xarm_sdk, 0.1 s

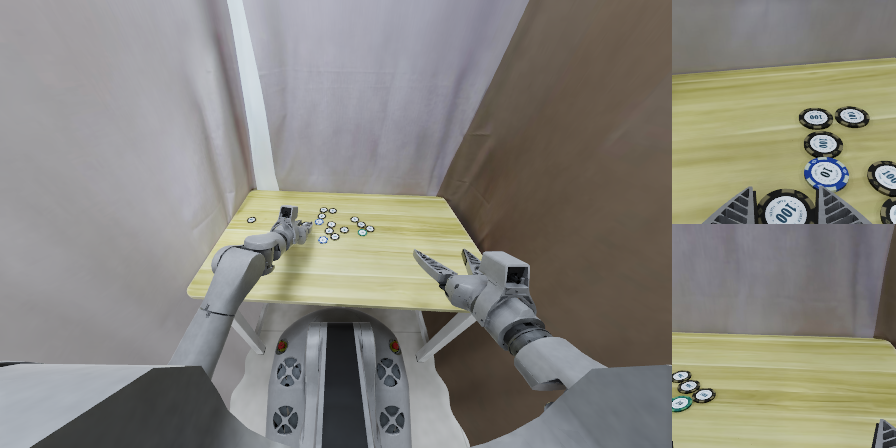R 214 -256 173, 93 1 -36, 1 -100 0, 119. L 464 140 46, 85 -17 -50, -20 -98 0, 36. Base. Camera -109 25 571, 74 -1 -68, 0 -100 1
right.set_servo_cartesian([214.1, -255.9, 172.7, 179.3, -69.2, 1.3])
right.set_gripper_position(843)
left.set_servo_cartesian([463.9, 140.3, 46.0, -179.5, -60.2, -12.0])
left.set_gripper_position(256)
base.move(0.0, 0.0, 0.0)

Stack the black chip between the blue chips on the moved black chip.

right.set_servo_cartesian([214.1, -255.9, 172.5, 179.3, -69.1, 1.3])
left.set_servo_cartesian([469.9, 165.4, 49.4, -179.4, -60.5, -9.2])
left.set_gripper_position(178)
base.move(-0.3, -0.2, 0.0)
